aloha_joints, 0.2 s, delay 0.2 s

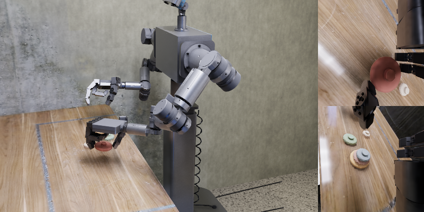R joints 97 -52 9 92 -84 -86 -29, 333 -312 165, 26 54 -80, -67 70 26, 87, tips -105 -31 155, -156 -124 152, -132 -143 152, -51 -80 42, -35 -101 41. L joints -133 -77 3 86 60 -44 78, 387 85 87, 7 -3 -100, 100 2 7, 75, tips -106 39 152, -146 129 144, -115 140 147, -47 84 40, -29 104 39. Torso joints 10. Base. Head 0 60. Camera 652 1704 878, -29 -89 -34, -95 31 0
[-2.323, -1.347, 0.057, 1.499, 1.042, -0.773, 1.360, 0.45, -0.106, 0.039, 0.152, -0.146, 0.129, 0.144, -0.115, 0.140, 0.147, -0.047, 0.084, 0.040, -0.029, 0.104, 0.039, 1.698, -0.908, 0.160, 1.612, -1.460, -1.495, -0.500, 0.54, -0.105, -0.031, 0.155, -0.156, -0.124, 0.152, -0.132, -0.143, 0.152, -0.051, -0.080, 0.042, -0.035, -0.101, 0.041, 0.010, 0.000, 0.000, 0.000, 0.000, 1.046]

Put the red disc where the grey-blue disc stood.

[-2.362, -1.111, 0.178, 1.503, 1.318, -0.762, 0.976, 0.41, -0.106, 0.038, 0.152, -0.145, 0.129, 0.145, -0.115, 0.140, 0.147, -0.047, 0.084, 0.039, -0.029, 0.104, 0.039, 1.698, -0.908, 0.160, 1.612, -1.460, -1.495, -0.500, 0.53, -0.105, -0.031, 0.155, -0.156, -0.124, 0.152, -0.132, -0.143, 0.152, -0.052, -0.080, 0.041, -0.035, -0.101, 0.040, 0.010, 0.000, 0.000, 0.000, 0.000, 1.044]
